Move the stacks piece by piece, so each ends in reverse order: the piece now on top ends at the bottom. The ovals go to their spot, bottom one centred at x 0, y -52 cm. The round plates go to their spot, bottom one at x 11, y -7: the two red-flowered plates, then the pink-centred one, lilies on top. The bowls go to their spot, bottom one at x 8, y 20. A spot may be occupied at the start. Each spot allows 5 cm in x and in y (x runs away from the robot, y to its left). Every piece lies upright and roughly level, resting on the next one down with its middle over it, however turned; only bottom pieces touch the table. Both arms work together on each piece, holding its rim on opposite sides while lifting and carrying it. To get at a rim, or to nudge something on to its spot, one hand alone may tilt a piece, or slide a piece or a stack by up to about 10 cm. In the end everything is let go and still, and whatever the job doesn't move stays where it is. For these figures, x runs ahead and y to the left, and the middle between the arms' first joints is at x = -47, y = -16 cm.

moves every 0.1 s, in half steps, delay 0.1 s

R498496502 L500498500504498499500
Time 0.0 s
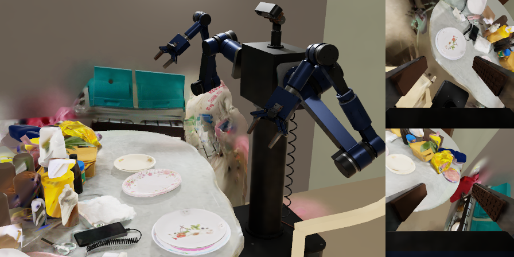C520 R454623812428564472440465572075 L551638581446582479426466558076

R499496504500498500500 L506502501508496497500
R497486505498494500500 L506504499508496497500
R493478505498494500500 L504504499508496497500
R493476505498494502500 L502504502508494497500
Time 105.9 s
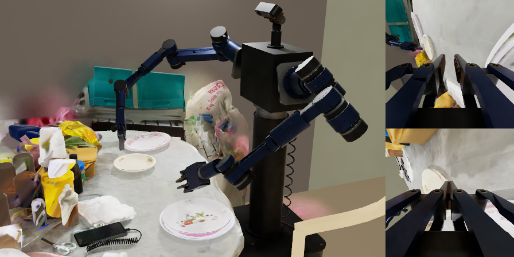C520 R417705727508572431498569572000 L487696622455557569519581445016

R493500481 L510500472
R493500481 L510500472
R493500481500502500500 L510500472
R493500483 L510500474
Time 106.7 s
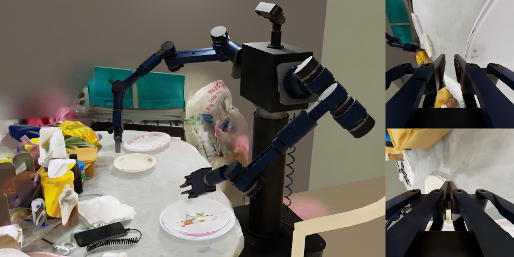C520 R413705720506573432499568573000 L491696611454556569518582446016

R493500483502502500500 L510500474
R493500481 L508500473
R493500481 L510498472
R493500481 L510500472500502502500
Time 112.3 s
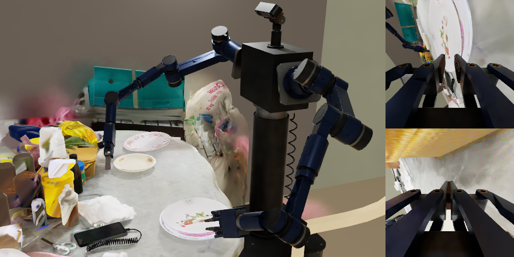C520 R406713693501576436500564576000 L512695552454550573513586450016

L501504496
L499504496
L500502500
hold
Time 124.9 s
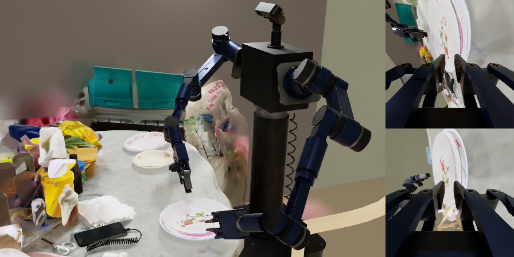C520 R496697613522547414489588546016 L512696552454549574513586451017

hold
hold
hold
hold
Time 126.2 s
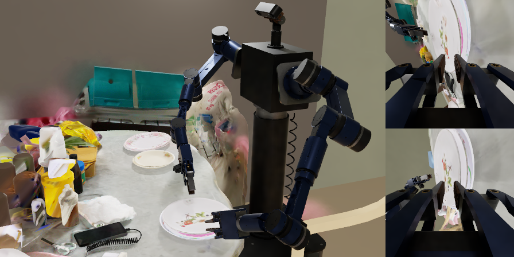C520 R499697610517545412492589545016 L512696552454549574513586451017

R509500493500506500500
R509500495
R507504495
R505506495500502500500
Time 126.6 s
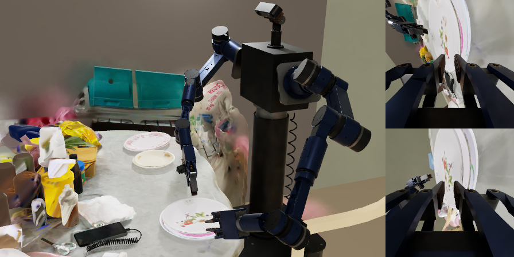C520 R501697609514545412493589545016 L512696552454549574513586451017

R503506495
R504504497
R504504497
R502504498
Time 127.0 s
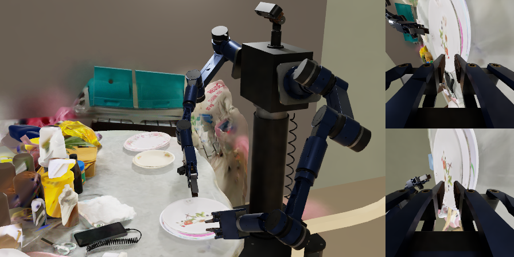C520 R501698608513545412493589545016 L512696552454549574513586451017

R504504497
R503504495
R501502496
R502504500
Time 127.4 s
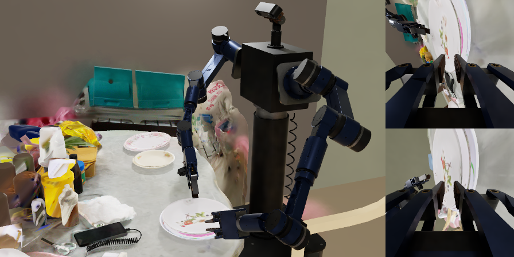C520 R502699607513545412493589545016 L512696552454549574513586451017

R500504500
R500504500
R502504500
R502504500
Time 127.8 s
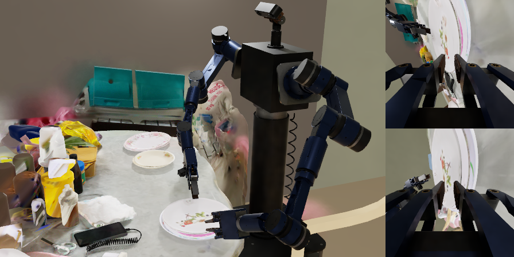C520 R502700607513545412493589545016 L512696552454549574513586451017

R500506500
R500506500
hold
hold
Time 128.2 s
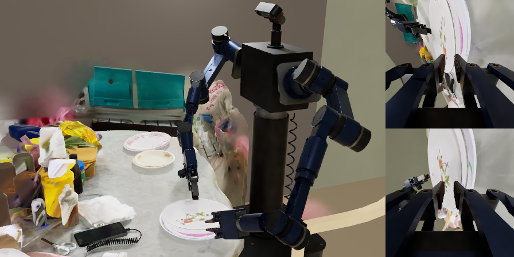C520 R502701607513545412493589545016 L512696552454549574513586451017

hold
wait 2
R498502500
R500504500
hold
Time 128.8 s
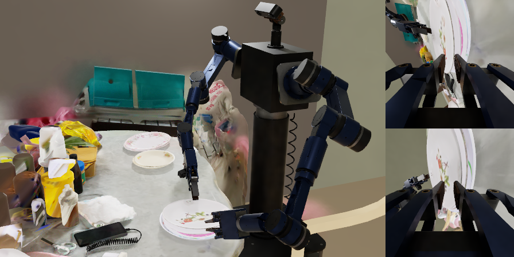C520 R502701607513545412494589545016 L512696552454549574513586451017

hold
hold
hold
L496504503498502502500
L493506507499504504500
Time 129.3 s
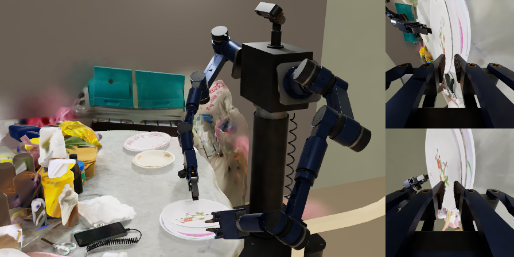C520 R502701607513545412494589545016 L512696552454549574513586451017

L492508511499502504500
L490510514498502502500
L490508516
L488510516
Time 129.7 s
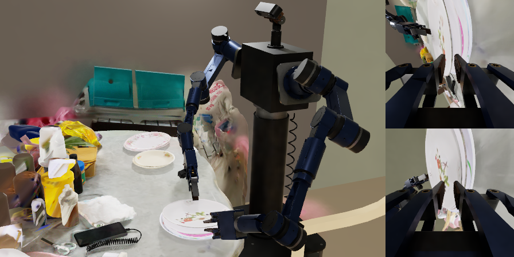C520 R502701607513545412494589545016 L510698555454549574510586449017

L493506509500500500483
L498500502500500502483
L500500500500500500492
hold
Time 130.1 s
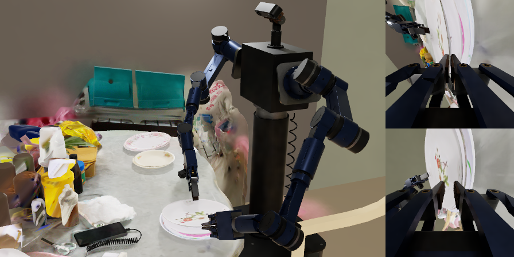C520 R502701607513545412494589545016 L509699556454549574510586449003

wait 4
R500498500
hold
R497488505 L500500502
R495478509 L499502504
R488480516 L498502510
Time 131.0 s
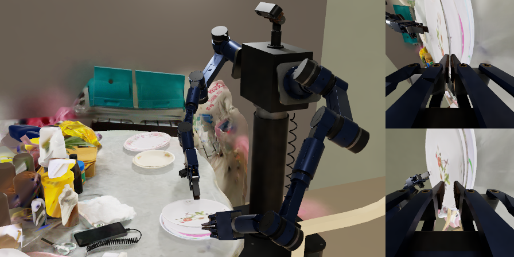C520 R502699608514545412494589545016 L509699556454549574510586449002

R487486520500498500500 L496502517
R483494525500496500500 L497498519
R481498523500496502500 L495496519
R488500514 L498496510
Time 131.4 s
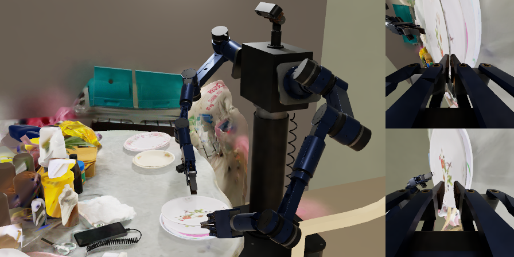C520 R500697612515545412493589545016 L508700560454549574511586449002

R490500514500496500500 L498496510
R490500516 L496496513
R488500516502498500500 L498494512
R492500513 L499496506
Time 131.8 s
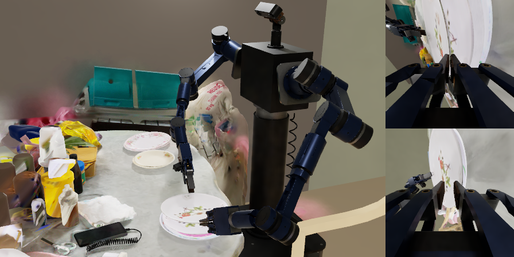C520 R498698615517546413492589545016 L508699562454550574510585449002

R490498514500496500500
R492498513
R490500512
R497500507
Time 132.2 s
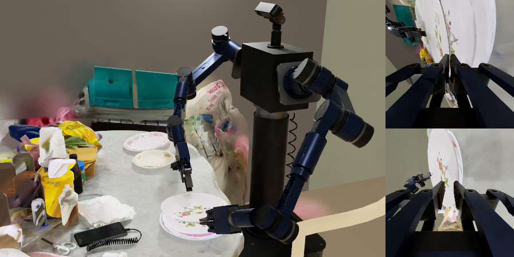C520 R496697617519546413491589545016 L507699563454550574510585449002

R497500505500498500500
R495500507
R493500509500498500500
R495502509
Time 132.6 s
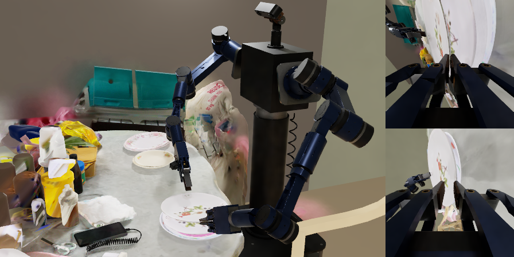C520 R495698619520546413490589545016 L507699563454550574510585449002

R497500507502498500500
R497500505
R495500505
R497502505
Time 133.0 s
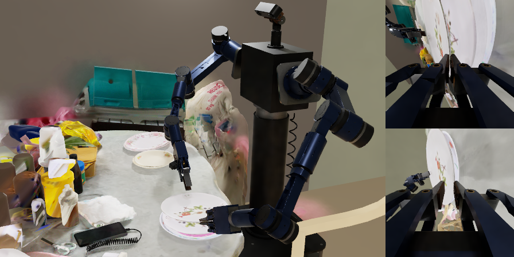C520 R495698620521546414491589545016 L507699563454550574510585449002

R498504502
R500504500
R500504500
R500504500
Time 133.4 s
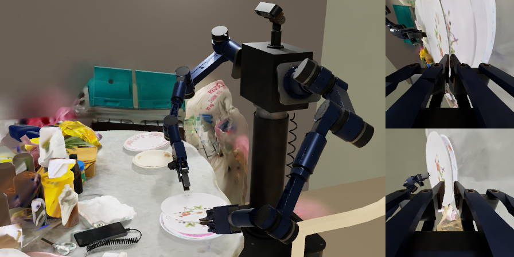C520 R494699621521547414490589545016 L507699563454550574510585449002

R500504500
R502504502
R502504502
R500504500
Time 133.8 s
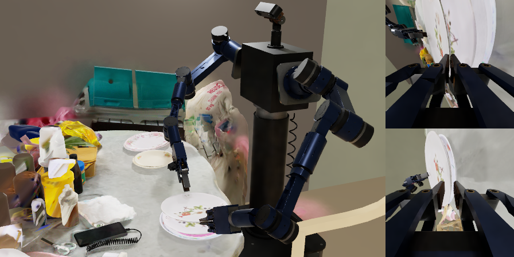C520 R494700621521547414490588545016 L507699563454550574510585449002

R500504500
R500504500
hold
hold
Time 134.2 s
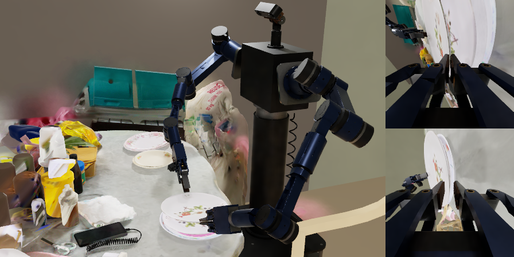C520 R494700621521547414490589545016 L507699563454550574510585449002

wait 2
R501500496498498502500
R501502492
R502502490500498502500
R501502492
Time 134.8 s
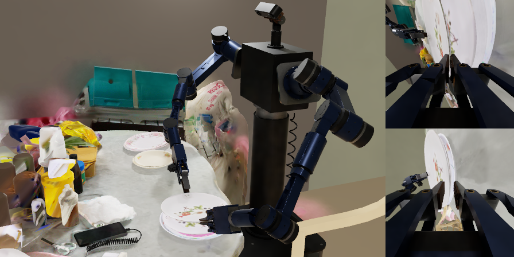C520 R494701620521546414489589545016 L507699563454550574510585449002

R503502493
R503502493
R503502493
R501502494
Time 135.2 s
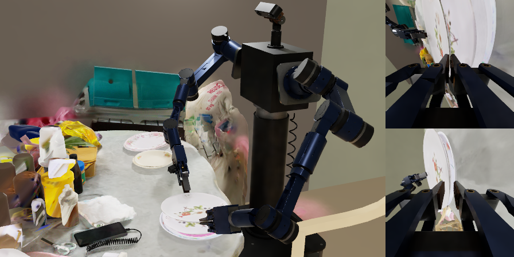C520 R494701618521547414488588545016 L507699563454550574510585449002

R501502494498498502500
R501502494
R501502496
R503502495
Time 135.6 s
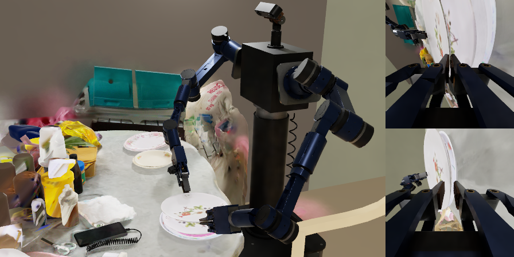C520 R494702617522546414487589544016 L507699563454550574510585449002

R503502495
R501502496
R501502496
R501502496
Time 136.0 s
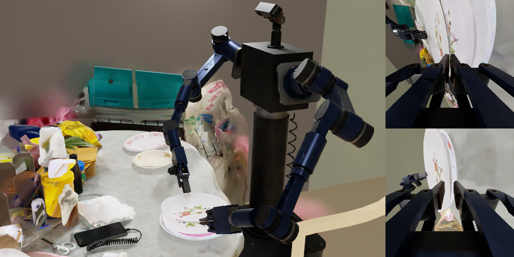C520 R494702616522546414487589544016 L507699563454550574510585449002

R503502495
R501502496
R501502496
R501502496
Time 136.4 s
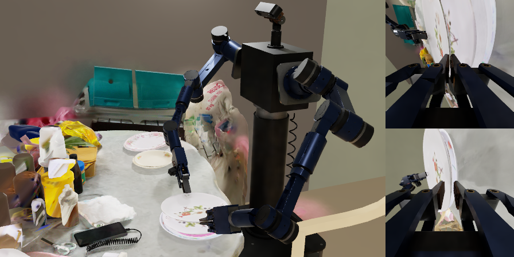C520 R494702615522546414487589544016 L507699563454550574510585449002

hold
hold
R500500500500500500484
R500500500500500500484
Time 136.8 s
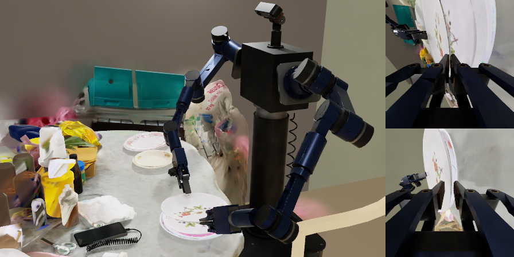C520 R494703615522546414487589544012 L507699563454550574510585449002

R502500500500500500492
hold
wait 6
R500496500 L500496500
R498490500 L500492500
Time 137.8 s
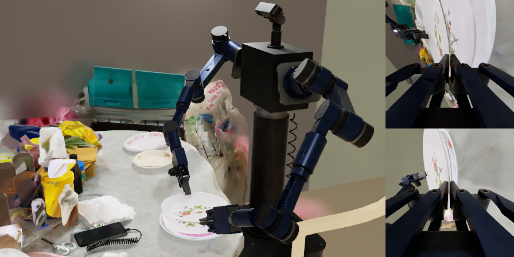C520 R495703615522546414487589544002 L508699563454550574511585449002

R493486507 L493488505
R488482514 L488486512
R486482514502502500498 L486486514
R482488515 L484492517
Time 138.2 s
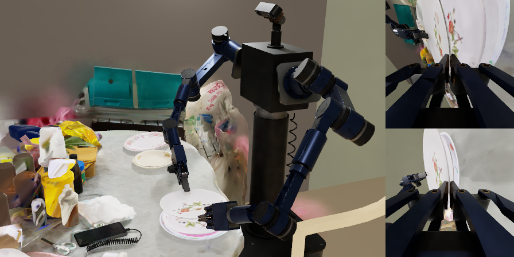C520 R493700617521546414487589545002 L506696564454549574511586449002

R479494519 L481498519500498498498
R479496521 L481500519
R481496519500500498498 L481500519
R479496519 L481502519500500498498
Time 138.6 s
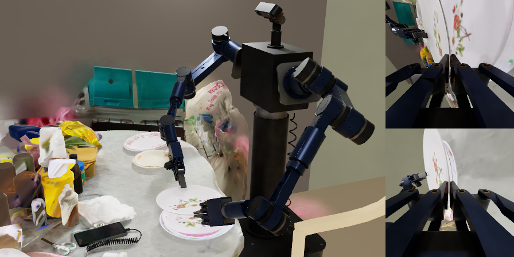C520 R490698620521547414488588545002 L502695568454550574512586449002

R477496520502502500498 L481502519499500496498
R479498521 L481502519
R479498521 L479502521500498498498
R479498521 L481504521
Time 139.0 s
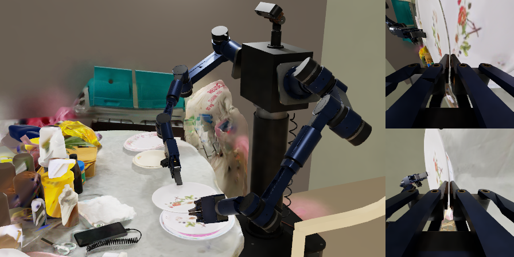C520 R485697625521547414489588546002 L497696572455551573514585449002

R479498519500500500498 L481502521
R477500520 L481500519
R477500520502500500498 L481500519500500498498
R479500521 L481502521
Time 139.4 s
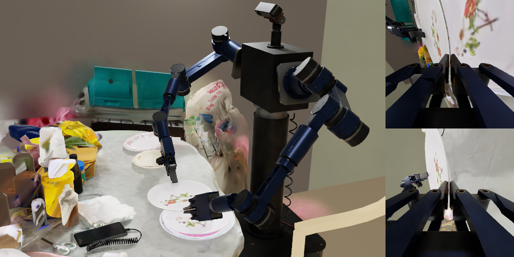C520 R481697629521547415490588546002 L494696576455551573515585449002

R479500521 L481500521498500498498
R479500519 L481500519
R479500519 L479500519498500498498
R477500522502500502498 L479500521
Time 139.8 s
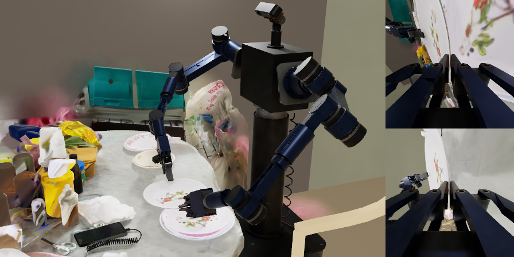C520 R477697633521548415490588547002 L489696580455553572516584448003

R479500521 L481500521498502500498
R479502519 L481500519498502498498
R477502520 L479500519
R479500519 L481500521498500500498
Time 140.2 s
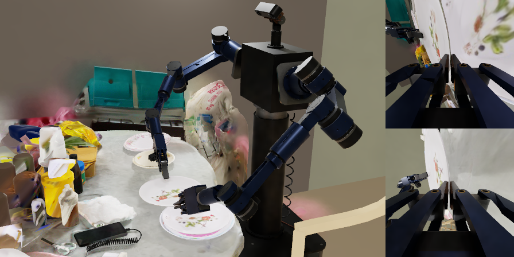C520 R473697637521549415490587548002 L485696584456555572517583447003

R479500521502500502498 L481500519496500499498
R479500521 L481500521
R479500519 L481498521
R477500520 L481500519498500500498
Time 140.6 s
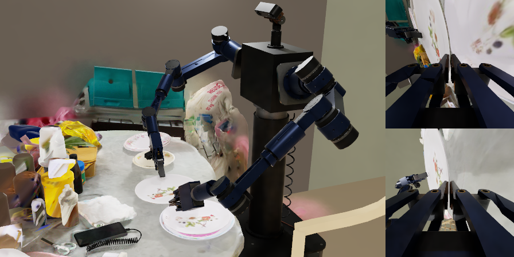C520 R469697641521550416490587549002 L481696589457556570517582445003

R479500521 L479500519
R479500521502500502498 L481500519498500498498
R479500519 L481500521
R479500519 L479500521498500498497
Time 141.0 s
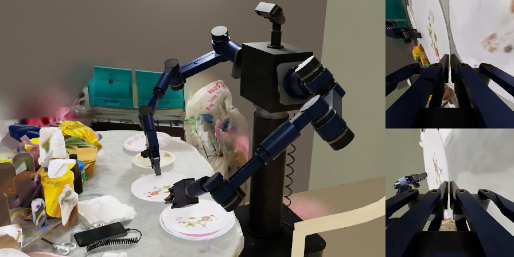C520 R465698646521551416490586550002 L477697593457558570518581444003

R479500521 L481500521
R479500521 L481500519498502498497
R479502519502500502498 L481500519
R479502519 L479500519496500501497
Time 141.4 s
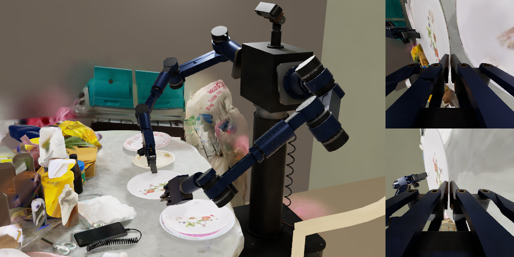C520 R461697650521551417489586550002 L473697597458559569519580443003

R479500519 L479500521
R479500521 L481500521498500498497
R479500521 L481500521
R479500519502500502498 L479500519
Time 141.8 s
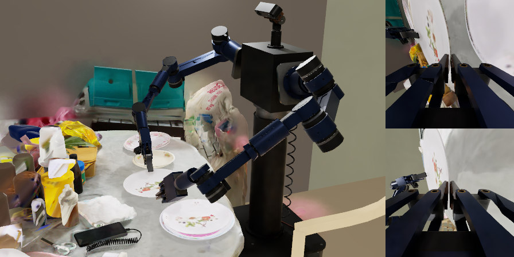C520 R456698654521552417489586551002 L468697601458561568520579441003

R479500519 L479500519498500498497
R479500521 L481500521
R479500521 L481500521
R479500519 L481500521498502500497
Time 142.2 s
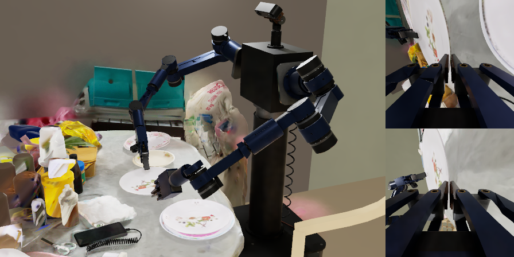C520 R452698658520553417489585552003 L464697605459562567521578441003

R479500519 L481500521
R479502521 L479500521
R481502521502500502498 L479500521498500498497
R479500519 L479500519
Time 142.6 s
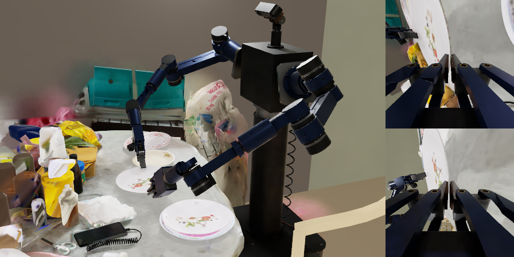C520 R448698662520553418489585552003 L460697609459563566521577440004

R479500519 L481500519
R481500519 L481502521
R479500519 L481502521
R479504521 L481504519
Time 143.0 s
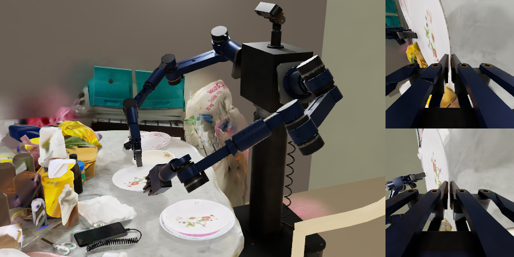C520 R444698667520554418489584553003 L455697614460563566521577439004

R481506519 L481508519
R481508519 L481508521
R483510519 L481510519
R483512519 L481512519
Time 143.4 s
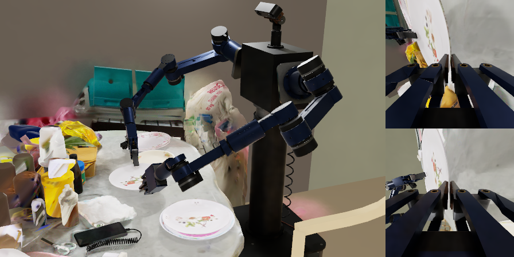C520 R440699671520554418489584553003 L452699618460563566521577439004

R482514517 L483514519
R484516515 L484516517
R484518515 L486518516498500498497
R484518517 L486518516
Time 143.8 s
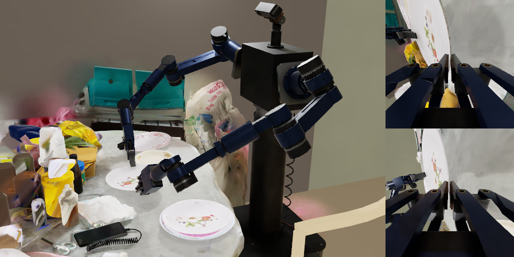C520 R436702674520554418489584552003 L448701621460564566521576439004

R484520515 L486520514
R486520514 L486520512
R488522512 L488520514
R495512507 L493512509
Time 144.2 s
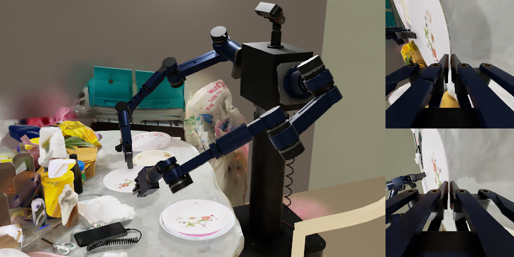C520 R433706677520554418489584552003 L445705624460564565521576438004

R498512502 L497512505
R498516502 L498518502
R498518502 L498518502
R498516502 L498516502
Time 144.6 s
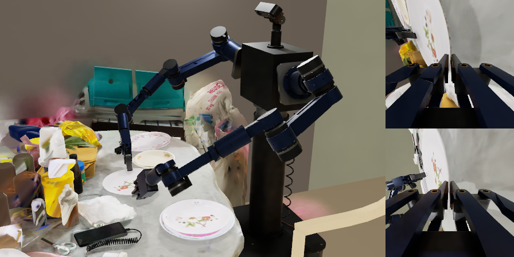C520 R432709678520554418489584552003 L444708625460564565521576438004

R500512500 L498512502
R500508500 L498508502
R500502500500500500514 L500502500500500500514
R500500500500500502511 L500500500500500500510
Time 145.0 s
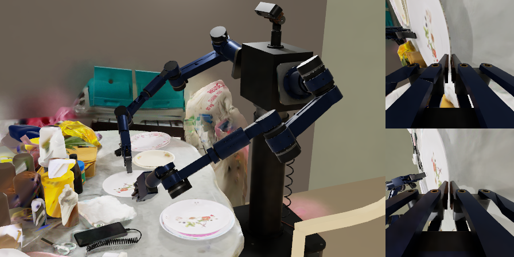C520 R432711679520554418489584552003 L444710625460564565521576438004

R500498500500500502509 L500498500500500500508
R500496500 L500496500
R499494504 L503494495
R497492509 L505492493
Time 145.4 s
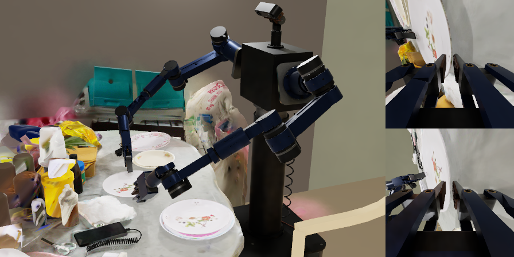C520 R433711679520554418489584552012 L444710626460564566521576438013

R496490515 L506490489
R494490517 L506488487
R493486519 L508484485
R493484521 L509482482
